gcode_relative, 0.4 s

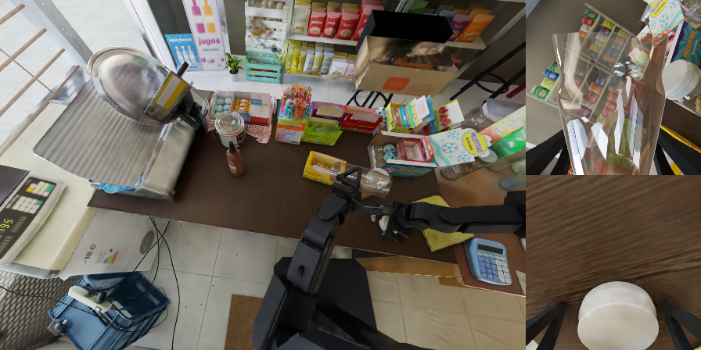R 301 -110 13, 2 2 -100, 89 -46 1, 98. L 394 97 238, 76 -65 2, -31 -39 -87, 71. Camera 154 397 755, 43 -1 -90, 1 -100 2

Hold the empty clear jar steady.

T1 G91 G1 X0.6 Y0.1 Z5.1 A-0.1 B0.0 C0.0 S99.6
T2 G91 G1 X0.0 Y0.0 Z0.0 A0.0 B0.0 C0.0 S30.1
